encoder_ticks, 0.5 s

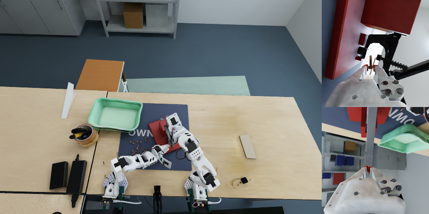R joints -38 -33 3 58 89, 201 -47 200, 72 45 -53, -53 85 -1, 0. L joints 55 10 50 -48 16, 162 -57 62, 52 -82 -23, 32 -7 95, 9. Camera -103 -3 871, 52 -1 -85, 2 -100 2
1613,1672,2081,2713,3065,0,2677,2159,2616,1506,2234,9

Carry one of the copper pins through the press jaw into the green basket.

1612,1675,2080,2711,3074,0,2672,2230,2559,1475,2235,0
